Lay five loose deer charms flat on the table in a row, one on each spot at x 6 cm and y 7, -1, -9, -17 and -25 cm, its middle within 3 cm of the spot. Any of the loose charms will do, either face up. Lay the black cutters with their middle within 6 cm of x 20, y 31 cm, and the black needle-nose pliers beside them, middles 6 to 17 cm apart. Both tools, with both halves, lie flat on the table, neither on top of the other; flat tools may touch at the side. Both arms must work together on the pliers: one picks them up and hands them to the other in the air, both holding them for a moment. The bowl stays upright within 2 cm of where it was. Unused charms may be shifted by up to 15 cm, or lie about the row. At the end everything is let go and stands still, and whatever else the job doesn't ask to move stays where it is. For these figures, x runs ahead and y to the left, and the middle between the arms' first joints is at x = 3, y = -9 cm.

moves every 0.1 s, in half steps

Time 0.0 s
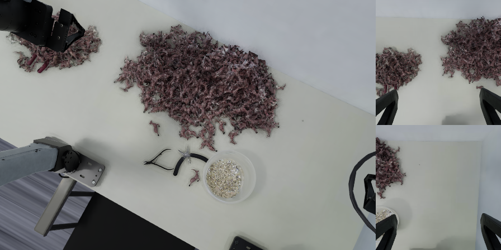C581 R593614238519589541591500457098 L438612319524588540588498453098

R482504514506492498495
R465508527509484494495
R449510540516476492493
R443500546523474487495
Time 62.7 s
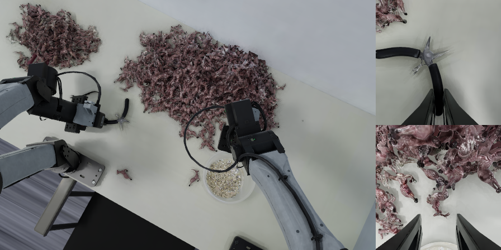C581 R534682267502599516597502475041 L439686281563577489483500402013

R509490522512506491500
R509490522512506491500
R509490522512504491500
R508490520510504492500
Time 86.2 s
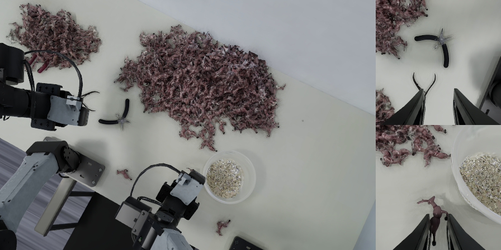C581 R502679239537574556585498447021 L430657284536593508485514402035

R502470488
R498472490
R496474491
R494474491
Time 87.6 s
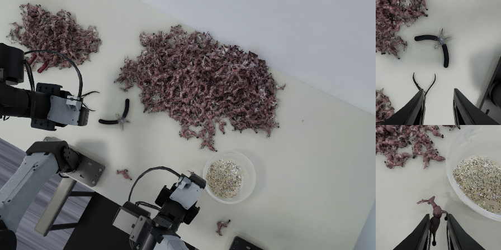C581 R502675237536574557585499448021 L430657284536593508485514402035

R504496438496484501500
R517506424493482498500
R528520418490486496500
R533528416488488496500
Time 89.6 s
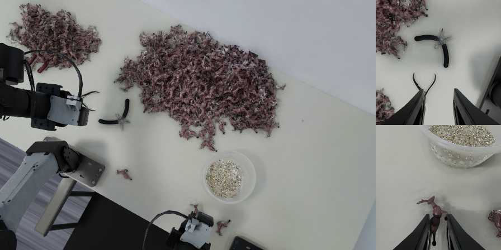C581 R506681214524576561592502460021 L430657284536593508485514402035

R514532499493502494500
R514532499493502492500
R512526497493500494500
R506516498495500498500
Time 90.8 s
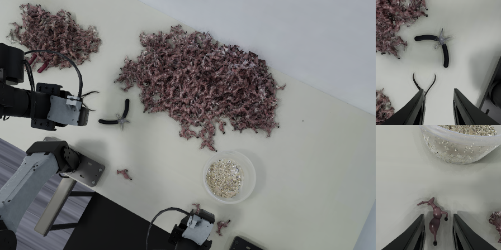C581 R508685214527577558591499460034 L430657284536593508485514402035

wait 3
R497484493
R494470485
R484454502500502500500
R473442519500506500500
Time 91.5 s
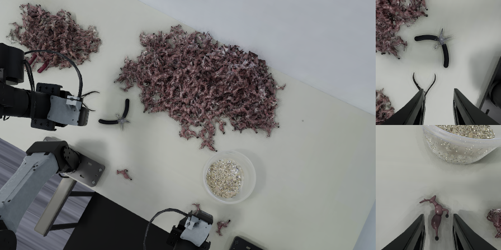C581 R506683214527577557591498460034 L430657284536593508485514402035

R470440544500512500500
R476446563499512496500
R482458574497512493506
R485466575496508489506
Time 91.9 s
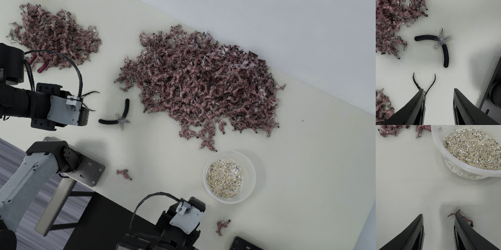C581 R500676224530579554587501451038 L430657284536593508485514402035

R483472578494506491507
R485474581493506494500
R492480555495502493500
R492486557494502496500
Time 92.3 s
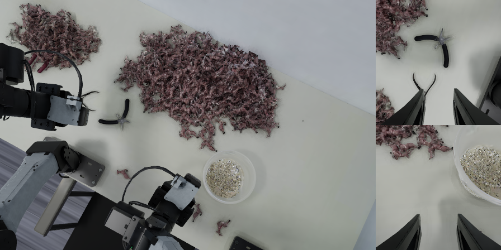C581 R498674237534579551584499446043 L430657284536593508485514402035

R492490561492502497500
R490490556493502498500
R492492566494504500507
R489494569494500502507
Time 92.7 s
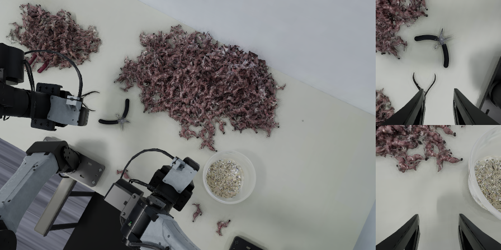C581 R497674246536581547582497443048 L430657284536593508485514402035

R487496565
R490498573496502506500
R483500571496504510500
R478500569498504512500
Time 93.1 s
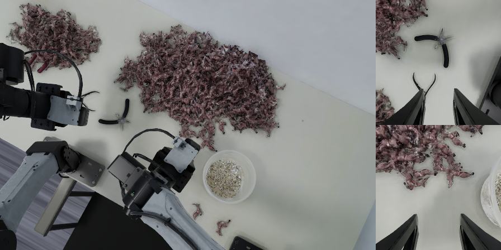C581 R498675256537583542580494440049 L430657284536593508485514402035

R481504559497506514500
R481506550495508515500
R482506546495510515500
R485502538497508514500
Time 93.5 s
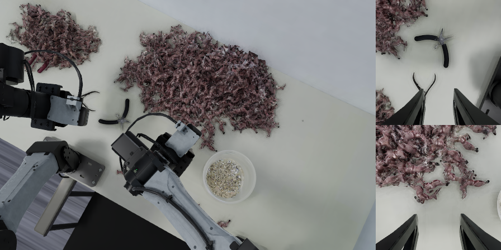C581 R497677264535586537577496436049 L430657284536593508485514402035

R489504526497504510500
R490506519498502507500
R488508520498502507500
R491508521500502506500
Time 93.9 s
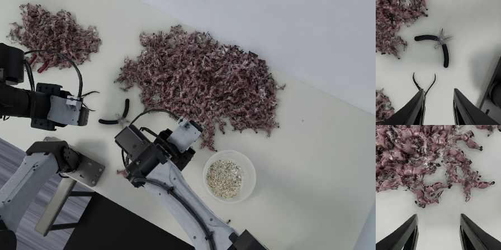C581 R498679265534588534576495435049 L430657284536593508485514402035

R490508523501504508500
R488506524503502507500
R485502523506502509500
R483496522506500509500
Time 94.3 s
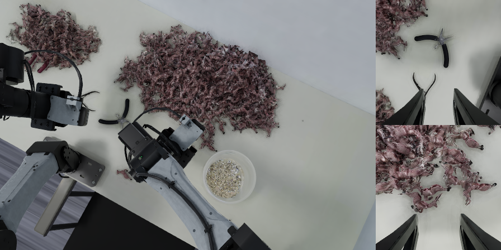C581 R499681266535588531575494434049 L430657284536593508485514402035

R482494520507500508500
R482494520507500508500
R482494520507500508500
R482492520507500508500
R484494519507500506500
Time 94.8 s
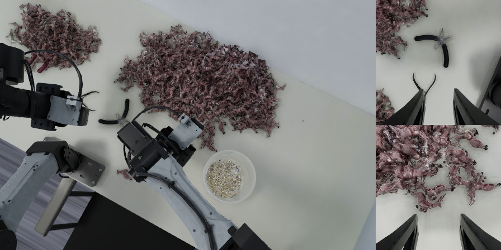C581 R498681267533588533575497434049 L430657284536593508485514402035

R490496513504500505500
R496500506
hold
hold
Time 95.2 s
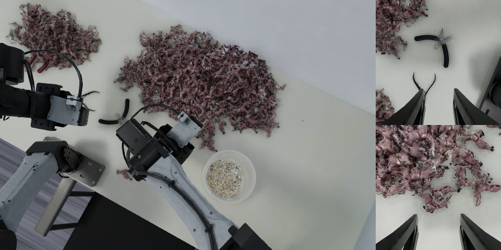C581 R497680268531588534575499434049 L430657284536593508485514402035

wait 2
R501506502
R501512504
R500516504
R500518506
R500512504
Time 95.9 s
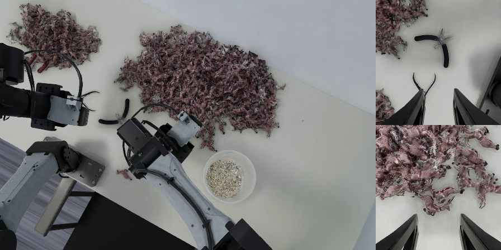C581 R497682269532589534575498434049 L430657284536593508485514402035

R501506502
hold
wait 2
R502504499
R503508501
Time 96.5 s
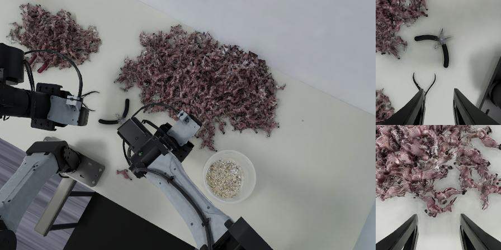C581 R496683270531589534575499434049 L430657284536593508485514402035

R503514501
R505518502
R506518500
R507518497
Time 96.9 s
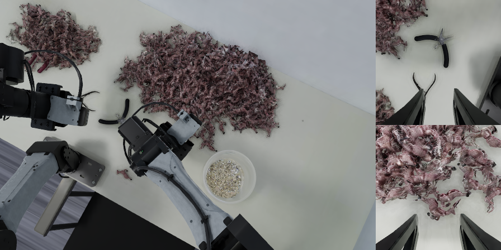C581 R496684271531589535575500434049 L430657284536593508485514402035

R510520494
R510520492
R512518491
R510514492
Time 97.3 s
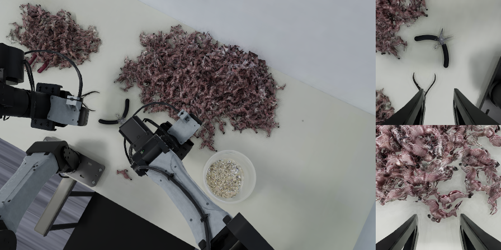C581 R496685271530588535575501434049 L430657284536593508485514402035

R510512492
R509512490
R511512489
R509510490
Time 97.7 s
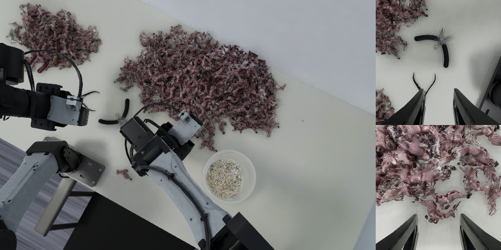C581 R497686270531589535575499434049 L430657284536593508485514402035

R507506495
hold
hold
R500500500500502500495
R500500500500502500495
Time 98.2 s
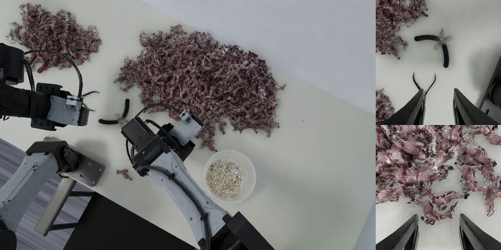C581 R498686270532589534575499434047 L430657284536593508485514402035

R499500498500500500490
R500500500500500500490
R500498500500502500490
R500498500500500500490
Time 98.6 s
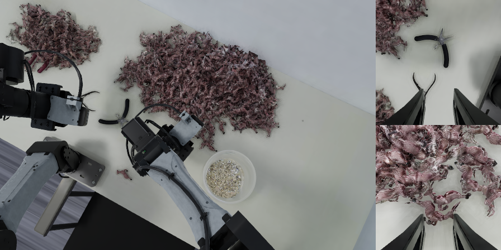C581 R498687270532589534575498434033 L430657284536593508485514402035

R500498500500500500490
R500498500500500500490
R499498498500500500490
R500498500500502500490
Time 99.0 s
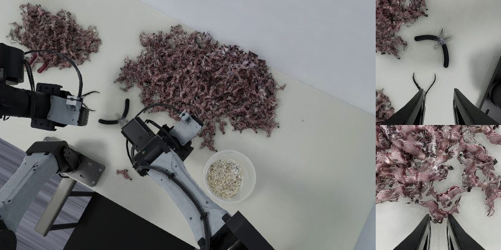C581 R498687270532589534575498434019 L430657284536593508485514402035

R499500498500500500490
R499500498500500500492
R499500498500500500493
R499500498500500500495
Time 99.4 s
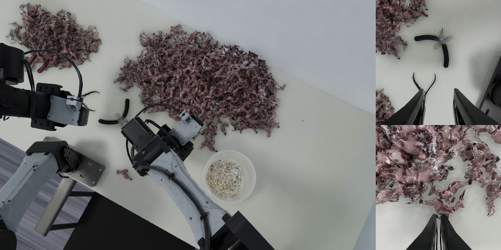C581 R498687270532588534575499434007 L430657284536593508485514402036

R499500498500500500495
R499500498500500500495
hold
hold
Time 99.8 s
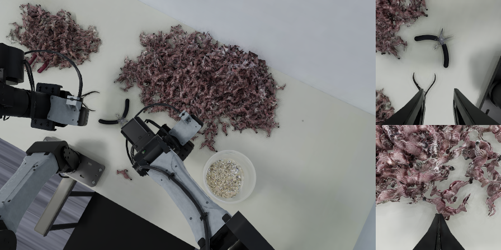C581 R497686270531588535575499434000 L430657284536593508485514402036

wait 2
R501488497500500500505
R501476497
R501460497
R501442497
R498430501
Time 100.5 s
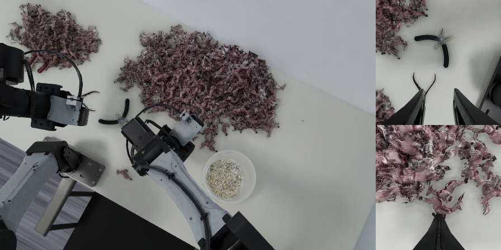C581 R498686269533589533575496434000 L430657284536593508485514402036

R495420504
R495430504
R498440501
R496446501504500505500
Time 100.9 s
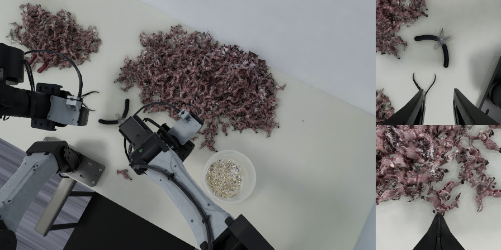C581 R498683269534589532575495434000 L430657284536593508485514402036

R495448504506500504500
R494448507507500506500
R494450507507500506500
R494456507507500506500
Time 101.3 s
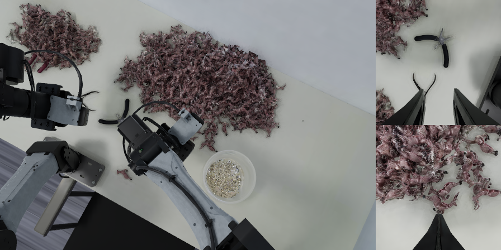C581 R498679270533589533575497434000 L430657284536593508485514402036

R495470504506500504500
R498490501
hold
R502506499
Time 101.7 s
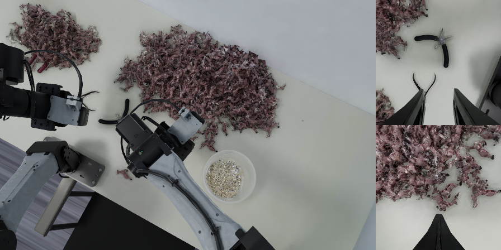C581 R497676270531589534575499434000 L430657284536593508485514402036

R502506499
R502506499
R502506499
R503506501
R503506501
R502504499
R502504499
R502506499
R503504501
R502504499
R502504499
R502504499
R501504502
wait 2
R503506501496500501514
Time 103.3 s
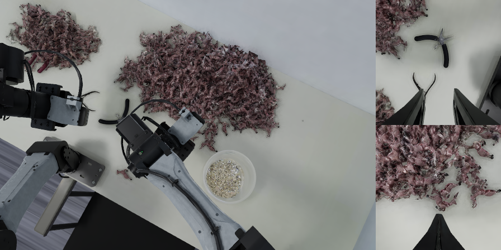C581 R498676270531589534575499434002 L430657284536593508485514402036

R504510500491500506510
R507514497485498512520
R511520496481498516513
R509522494476496520523
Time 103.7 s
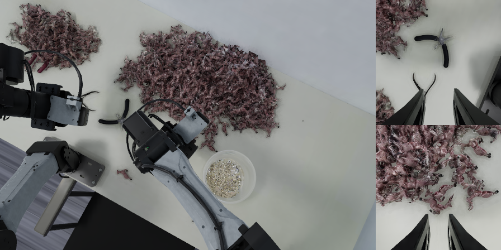C581 R501678269530591528574496432027 L430657284536593508485514402036

R501516497477494524516
R493514498482492524518
R490514497483492522511
R487510499488492520505
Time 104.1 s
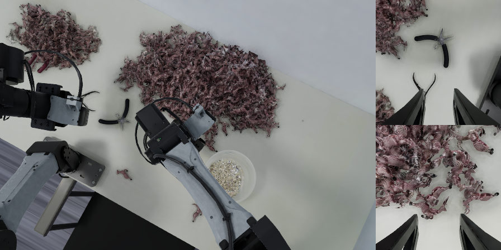C581 R503681269524595520574495432049 L430657284536593508485514402036

R486510501492492518500
R486514501493492516500
R486510503494494513500
R485504506498494512500
